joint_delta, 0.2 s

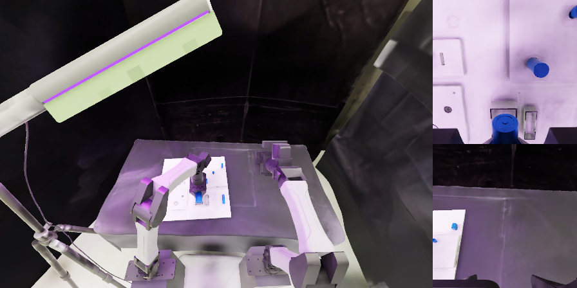R joints -1 71 71 -41 0 1, 335 -255 225, 75 -1 -66, -2 -100 -1, 74. L joints -30 113 89 -63 -2 -32, 291 60 61, 6 0 -100, 3 -100 0, 30. Camera -102 -9 882, 67 -3 -74, -3 -100 1

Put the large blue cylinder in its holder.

L500525504497496497494
